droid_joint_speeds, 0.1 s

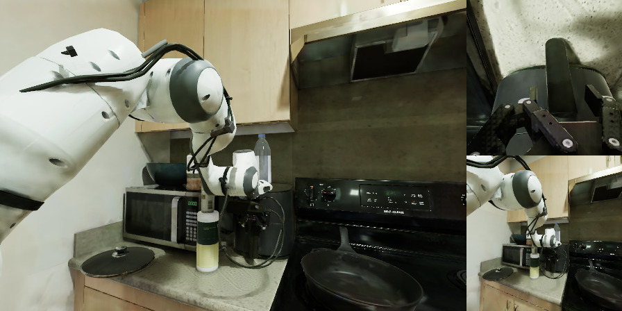R joints -13 35 14 -95 -12 153 3, 780 -12 133, 39 2 -92, -6 100 -1, 63. Camera -33 -312 394, 90 44 5, 44 -90 1

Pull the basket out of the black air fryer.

[0.00, -0.01, 0.00, -0.01, 0.00, -0.01, 0.01, 0.29]
